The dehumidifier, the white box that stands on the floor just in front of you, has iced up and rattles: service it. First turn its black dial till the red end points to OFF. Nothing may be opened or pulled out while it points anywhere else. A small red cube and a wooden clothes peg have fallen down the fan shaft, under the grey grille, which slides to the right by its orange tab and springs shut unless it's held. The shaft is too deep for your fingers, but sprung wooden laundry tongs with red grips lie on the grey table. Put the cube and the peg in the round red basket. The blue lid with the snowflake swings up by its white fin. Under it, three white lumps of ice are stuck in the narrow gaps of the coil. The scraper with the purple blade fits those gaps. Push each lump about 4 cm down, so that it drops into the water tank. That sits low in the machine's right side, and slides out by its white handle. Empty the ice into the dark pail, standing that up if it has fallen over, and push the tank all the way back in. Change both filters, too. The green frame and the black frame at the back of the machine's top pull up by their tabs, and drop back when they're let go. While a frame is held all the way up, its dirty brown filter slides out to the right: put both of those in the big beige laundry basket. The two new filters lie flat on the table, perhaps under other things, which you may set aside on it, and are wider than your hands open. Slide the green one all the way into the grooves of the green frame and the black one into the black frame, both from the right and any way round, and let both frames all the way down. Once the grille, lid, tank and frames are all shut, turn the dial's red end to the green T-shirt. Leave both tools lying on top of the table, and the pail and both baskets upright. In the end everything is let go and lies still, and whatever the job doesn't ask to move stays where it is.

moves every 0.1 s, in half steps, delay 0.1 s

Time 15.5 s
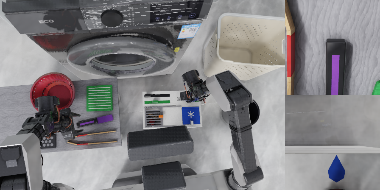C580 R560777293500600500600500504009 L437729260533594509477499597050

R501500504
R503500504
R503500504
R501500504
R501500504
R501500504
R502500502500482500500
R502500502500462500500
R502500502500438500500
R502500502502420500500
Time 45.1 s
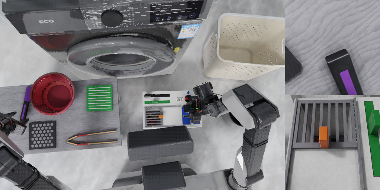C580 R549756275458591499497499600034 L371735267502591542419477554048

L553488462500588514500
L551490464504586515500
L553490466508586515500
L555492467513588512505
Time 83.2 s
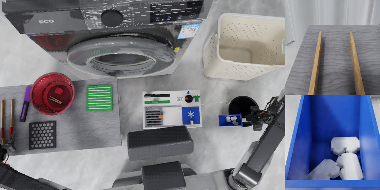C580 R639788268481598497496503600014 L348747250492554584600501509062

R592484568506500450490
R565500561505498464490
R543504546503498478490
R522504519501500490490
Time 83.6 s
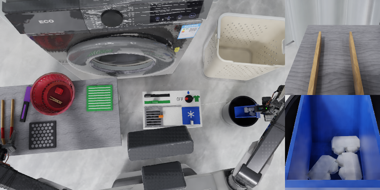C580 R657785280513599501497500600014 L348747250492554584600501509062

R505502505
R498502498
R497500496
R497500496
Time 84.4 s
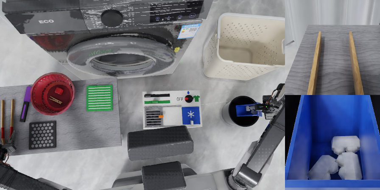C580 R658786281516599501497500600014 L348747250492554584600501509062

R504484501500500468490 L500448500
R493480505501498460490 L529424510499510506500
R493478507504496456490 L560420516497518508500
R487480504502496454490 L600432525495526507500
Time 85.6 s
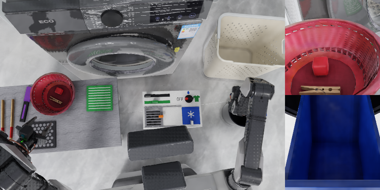C580 R652778281590543502499499600014 L401725263525566571591509460056

R470520498500498472490 L635490529495538507495
R486512496498500484490 L630500527493536505495
R496508499 L628504526496536503500
L627512528496536503500
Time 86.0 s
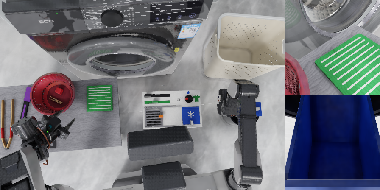C580 R647781281596528503497500600014 L426725268536571560579511440049

L629518529494538503500
L633530529491538505500
L636538527491538505500
L636546525490538503494
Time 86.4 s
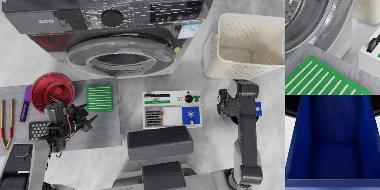C580 R647781281596528503497500600014 L451730274545576547562512422049

L632552525489536505494
L630558527491536505494
L630560525491536505500
L626566524491534507500
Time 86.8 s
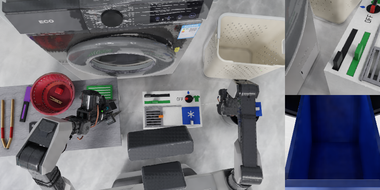C580 R647781281596528503497500600014 L476740280551580531542508409041

L624568524491534507500
L620572523491534507500
L618574525491532507500
L606568524493528505495
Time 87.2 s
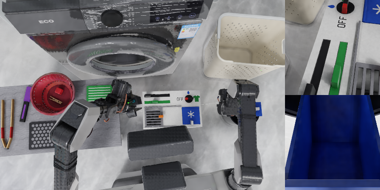C580 R647781281596528503497500600014 L499752285552584514519504402041

L594562520494524503495
L567546515496518503500
L549534512498512502500
L523518507498506502500
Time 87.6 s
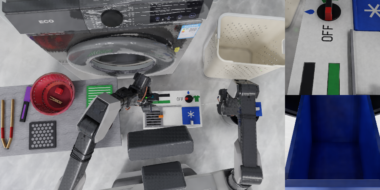C580 R647781281596528503497500600014 L516763288551586503505500400036

L509506505
hold
hold
hold
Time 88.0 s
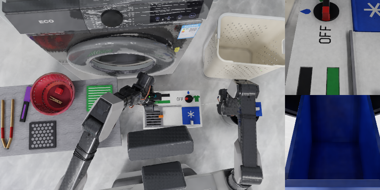C580 R647781281596528503497500600014 L518764288550586501503499400036

R512498502500500518490
R524494501499500536490
R542478501502502549490
R548474506502502561490
R546476506502504563490
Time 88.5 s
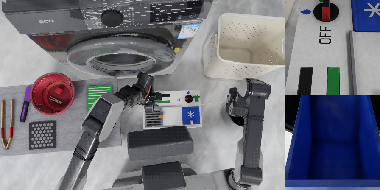C580 R652783281583556502496502600014 L518764288550586501503500400036

R539480507502504563490
R507492505502502565490
R481496506502502563490
R430498499497496554490
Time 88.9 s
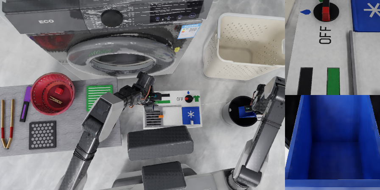C580 R655783280546589500497502600014 L518764288550586501503500400036

R390498494496494548490
R362512490495492554490
R359522486495492558490
R377548482496496564490
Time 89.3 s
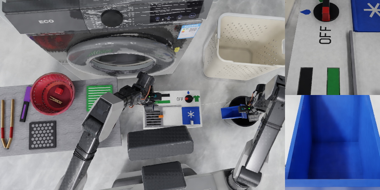C580 R634784279510599499492502600014 L518764288550586501503500400036

R392572476495500572490
R435602472493506570490
R469618474492510565490
R495616477493510552490
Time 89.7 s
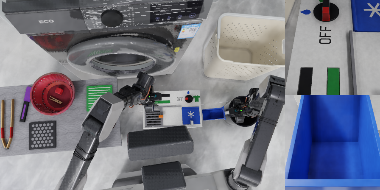C580 R615798277462592498491498600014 L518764288550586501503500400036

R499606478495510542490
R488578480495506524490
R486558486497504508490
R483526492
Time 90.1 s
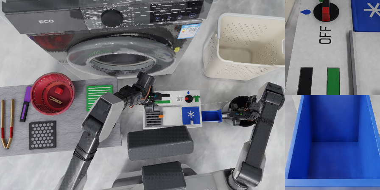C580 R615816274442582498497500600014 L518764288550586501503500400036

R488510498
R494500503
R494498503
R494498501
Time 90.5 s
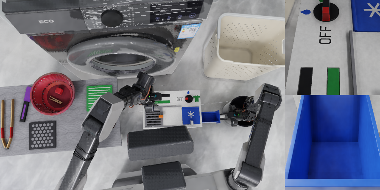C580 R613818273442581498496500600014 L518764288550586501503500400036

R494498501
R496498501
hold
hold
R482498498500498500490
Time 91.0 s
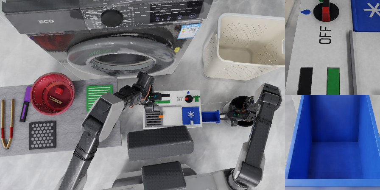C580 R613818273441581498497500600014 L518764288550586501503500400036

R464498497502498498490
R450494498
R448490499
R452488500
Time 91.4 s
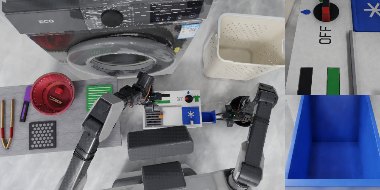C580 R606818273442581499497499600014 L518764288550586501503500400036

R454488500
R454492500
R452496500
R442500499
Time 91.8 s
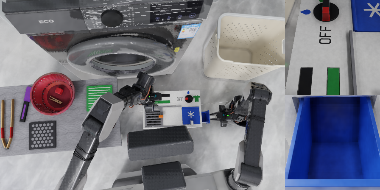C580 R597817273442581499497499600014 L518764288550586501503500400036

R432506497
R434504498
R442502497
R454502496
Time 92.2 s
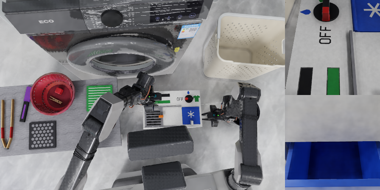C580 R585817273442581499497499600014 L518764288550586501503500400036

R460500497
R476500497500498500528
R488500498500498502528
R492500499500498500522
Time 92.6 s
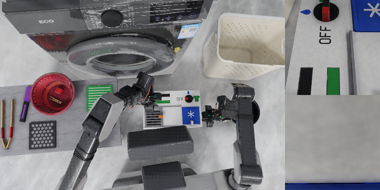C580 R579817272442581499497499600028 L518764288550586501503500400036

R500500500502500498505
hold
hold
hold
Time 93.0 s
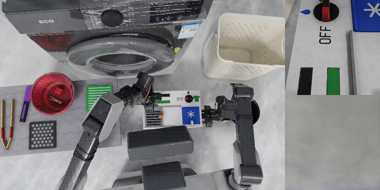C580 R578817272441581499496499600041 L518764288550586501503500400036

hold
hold
hold
hold
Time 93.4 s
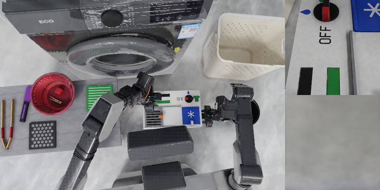C580 R578817272442581499496499600041 L518764288550586501503500400036

R528496502
R554490503
R582474506500504500500
R592458510
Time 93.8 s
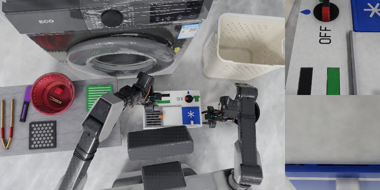C580 R585816271442581497495500600041 L518764288550586501503500400036

R577460510500504500500
R559468512
R529482510
R509492507
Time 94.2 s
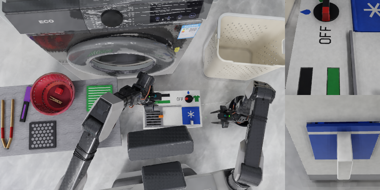C580 R598810271442581498497500600041 L518764288550586501503500400036

R501498506
R499498504
R499498504
R499498504
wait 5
R485476504499500504500 L500518500
R473450509499500508500 L500534502
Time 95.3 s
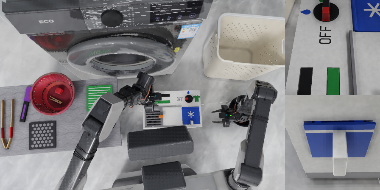C580 R599808272441581498497500600041 L518764288550586501503500400036

R451410518500500514500 L500554498500500500500
R441386523500500516500 L496562499
R430372529502498518500 L496552498
R425370533502498518500 L496540499
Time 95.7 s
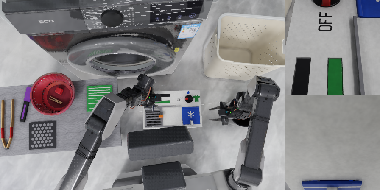C580 R589791275433574498497501600041 L518773289550587502503501400036

R421376532501498520495 L498520500500500498465
R415378534503498521495 L500506502502500498465
R405392536503498525493 L499502504502500500480
R392400537502498529500 L498502498500500500492
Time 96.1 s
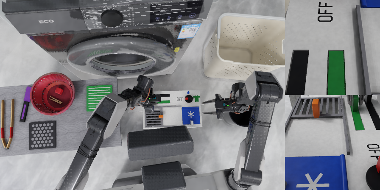C580 R572767281422563498498501600037 L518776289551586503503501400009

R393428535502498529495 L498500500500500500492
R397448533505496527500 L498502498498500500492
R419470522503496521500
R438482514502498516500
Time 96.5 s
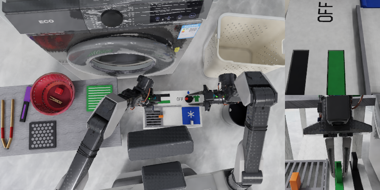C580 R554754288412548498498500600032 L518776289551586503503501400009

R467492506499498508500 L498478500
R490502497 L498454500
R500504498 L500418500
R500504498 L500396500
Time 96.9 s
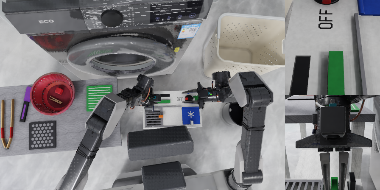C580 R546751291409542498497499600032 L518771289551586502503501400009

R500504498 L498386500
R500504498 L500386500
L500394500
L500400500
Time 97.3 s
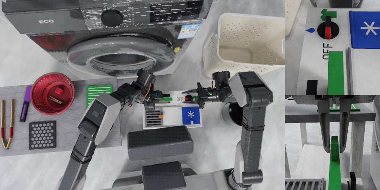C580 R546752290409542497497499600032 L518751289551586502503501400009

L498422500
L498440498
L498458498
L498464498
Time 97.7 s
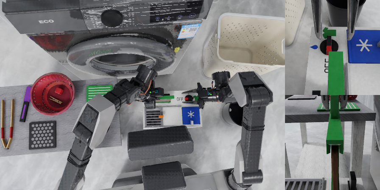C580 R546752290409542497497499600032 L518738289552586502503501400009

L498478498
L498488498
L498494498
L498494498
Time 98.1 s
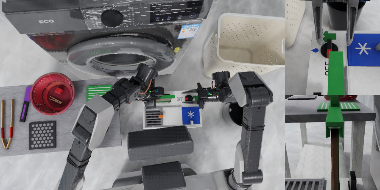C580 R546752290409542497497499600032 L518735289552586502503501400009

L498496498
L499496496
L496496498
L496496498
L496496499
L498494500
L498496500
L496496498
L496496498
L498496500
R474500499 L498496500
R448500497 L498494500
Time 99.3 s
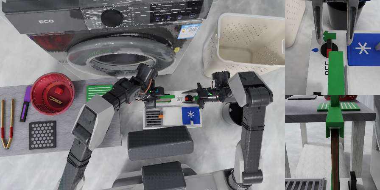C580 R546752291409542498497500600032 L518735289551586502503501400009

R429500491 L496496499
R425502490 L496498498
R437502492 L498496500
R451500492 L498494500
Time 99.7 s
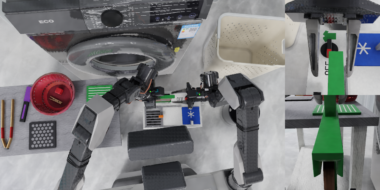C580 R534752291409542498498499600032 L518735289551586502503501400009

R474500497500500498468 L496496498
R492500499502500498468 L496498498
R500498500500500500483 L498496500
R502498502500500500495 L498494500
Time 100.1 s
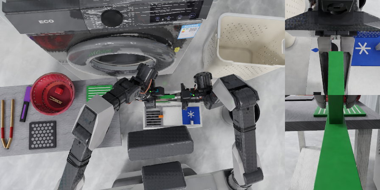C580 R528752290409542497497499600006 L518735289551586502503501400009

R502500502500502500495 L498494500
R502500502500502500495 L498496500
L496496498
L496496498
